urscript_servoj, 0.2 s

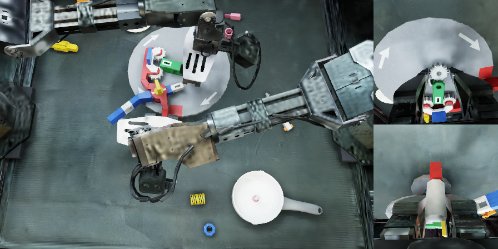R joints 15 37 -30 -26 92 -68, -33 31 124, 47 -4 -88, 9 100 0, 12. L joints 9 37 -35 1 91 19, 86 -29 129, 0 4 -100, -98 18 1, 34. Camera -263 -23 776, 33 1 -95, 2 -100 0
servoj([0.2558, 0.6453, -0.5168, -0.4523, 1.6050, -1.1807]) # right
rq_move(208) # right
servoj([0.1564, 0.6378, -0.6036, 0.0090, 1.5805, 0.3312]) # left
rq_move(123) # left

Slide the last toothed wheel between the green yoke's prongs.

rq_move(255) # right
servoj([0.1572, 0.6429, -0.6152, 0.0105, 1.5874, 0.3321]) # left
rq_move(255) # left
